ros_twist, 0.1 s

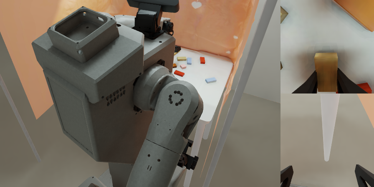R 239 -165 -192, 78 14 -61, 18 -98 0, 89. L 634 293 25, -1 0 -100, -100 -4 1, 26. Base. Head 22 52. Camera -485 -474 912, 56 49 -67, 66 -76 0

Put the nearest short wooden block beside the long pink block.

right_twist: {linear: {x: 0.000, y: 0.000, z: 0.000}, angular: {x: 0.00, y: 0.00, z: 0.00}}
right_gripper: {position: 0.089}
left_twist: {linear: {x: -0.004, y: 0.009, z: 0.102}, angular: {x: 0.01, y: -0.10, z: -0.43}}
left_gripper: {position: 0.022}
cmd_vel: {linear: {x: 0.000, y: 0.000}, angular: {z: 0.00}}
head: {pan: 0.00, tilt: 0.00}
